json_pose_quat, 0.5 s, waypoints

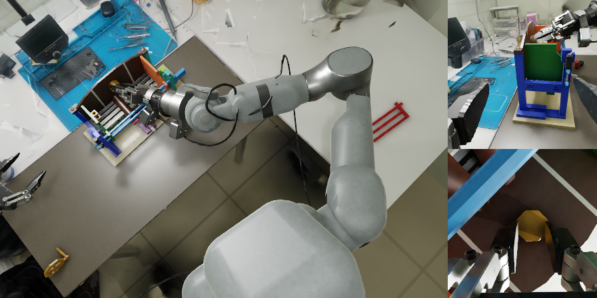R 618 51 175, 82 50 -30, -15 68 72, 28. L 526 330 213, 40 -90 -17, -91 -41 0, 80. Camera 98 34 1074, 22 -14 -96, -55 -84 0
{"right": {"position": [0.618, 0.051, 0.175], "rotation": [0.454, 0.121, 0.796, 0.381], "gripper": 0.028}, "left": {"position": [0.526, 0.330, 0.213], "rotation": [0.351, 0.644, -0.415, 0.539], "gripper": 0.080}}

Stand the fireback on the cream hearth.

{"right": {"position": [0.617, 0.052, 0.174], "rotation": [0.454, 0.120, 0.797, 0.380], "gripper": 0.042}, "left": {"position": [0.526, 0.329, 0.213], "rotation": [0.350, 0.644, -0.415, 0.539]}}
